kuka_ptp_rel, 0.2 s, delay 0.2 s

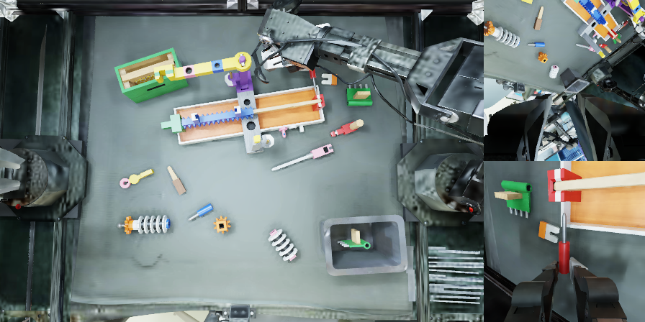R joints -33 34 -9 -19 88 53, 274 -162 43, 8 -49 -87, -15 85 -50, 12. L joints 2 -63 32 -1 77 -136, 2 300 329, 0 -68 -73, 74 -50 46, 27. Camera -5 -7 717, 7 1 -100, 1 -100 0

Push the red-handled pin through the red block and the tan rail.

R: PTP_REL {A1 0.07, A2 -0.13, A3 0.15, A4 0.03, A5 -0.02, A6 0.11}
R: GRIP(0.0)
L: GRIP(27.9)
